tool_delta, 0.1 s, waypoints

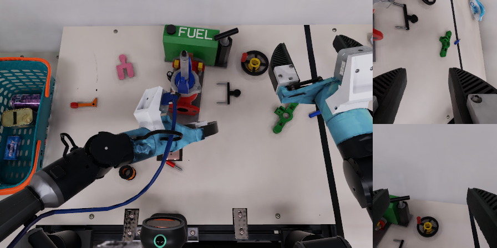R 222 413 266, -13 23 96, 99 -4 14, 93. L 32 560 157, 72 59 37, 68 -72 -16, 52. Camera 709, -1 96 28, 100 1 0

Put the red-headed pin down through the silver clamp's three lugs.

R472524463487489524501 L480500507503484477501
